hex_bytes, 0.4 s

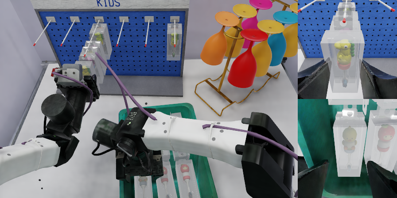R -51 651 270, -1 98 20, 100 0 7, 63. L -217 504 529, 6 -18 98, 100 0 -6, 48. Camera 751, -3 76 65, 100 4 0

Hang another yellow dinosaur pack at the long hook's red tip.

7FA8047F87FD8097FC4CB8008008008008008009BD
